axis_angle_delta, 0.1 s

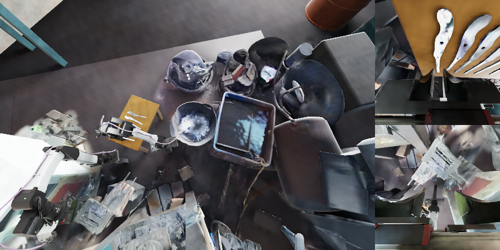R 276 -273 589, 48 -1 -88, -1 -100 0, 87. L -140 -72 217, 6 9 -99, -87 49 -1, 24. Camera 221 358 1477, -26 7 -96, 24 97 1

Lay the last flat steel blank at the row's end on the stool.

right gripper: 8.7
left position: -0.2 -0.3 8.4; rotation: -0.94 0.33 -0.04 1.6; gripper: 2.4
